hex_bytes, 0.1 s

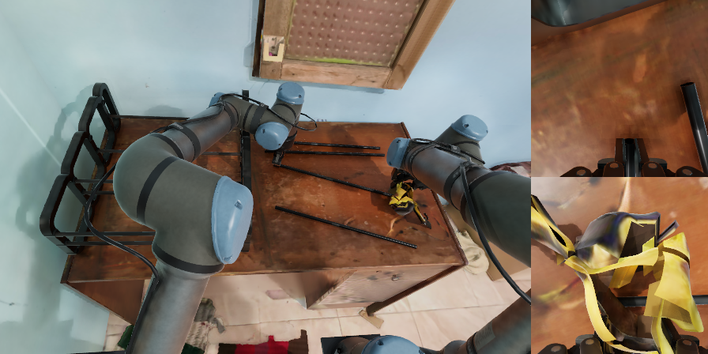R 535 797 535, -12 99 3, -96 -12 24, 46. L 126 838 637, -1 100 0, 25 0 97, 10. Camera 856, 8 82 56, 99 -10 0

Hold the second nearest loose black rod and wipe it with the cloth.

78C82A7DE800800800EC67D476D7FE800800800FF6
